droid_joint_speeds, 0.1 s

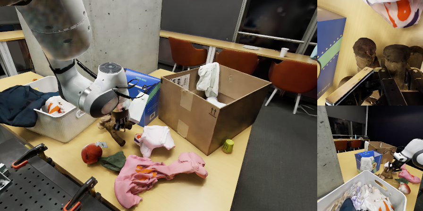R joints -19 44 16 -118 -10 177 -111, 641 9 91, 30 15 -94, -88 -34 -33, 25. Camera 169 -445 612, 73 43 -52, 54 -84 7

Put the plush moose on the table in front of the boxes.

[0.01, 0.00, -0.01, 0.01, 0.00, -0.01, 0.01, 0.48]
